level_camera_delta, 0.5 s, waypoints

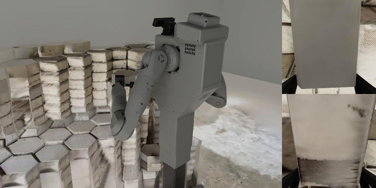R -12 552 1896, -96 3 28, -3 -100 0, 77. L -150 548 1777, 2 5 100, -2 100 -5, 77. Camera 1836, 0 34 94, 100 0 0

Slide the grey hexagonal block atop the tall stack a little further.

R500496500500500500456 L500497500500500499457
